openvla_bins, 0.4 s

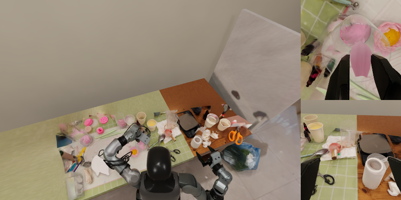R 325 311 833, -38 -55 75, 92 -30 25, 82. L -76 287 976, 9 61 79, -57 68 -46, 26. Camera 1085, -1 -62 -78

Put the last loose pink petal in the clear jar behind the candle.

128 128 128 128 128 128 255 130 139 143 124 120 135 58
